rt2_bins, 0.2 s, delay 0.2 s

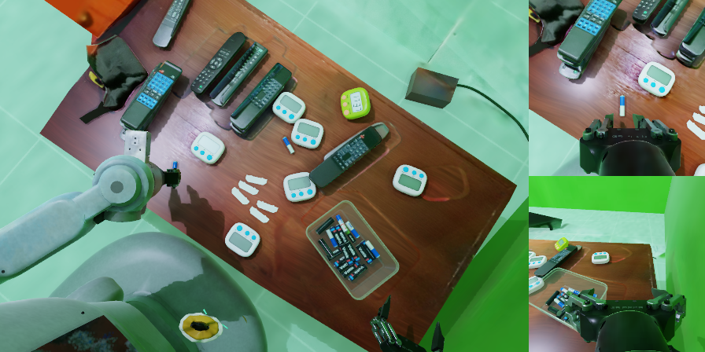R 420 -320 146, 78 24 -58, 28 -96 -3, 103. L 260 248 55, 19 15 -97, 65 -76 1, 35. Camera 282 -40 1012, 13 13 -98, 70 -71 0

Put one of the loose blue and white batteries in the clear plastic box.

0 128 128 128 128 128 128 0 131 131 117 129 128 127 170
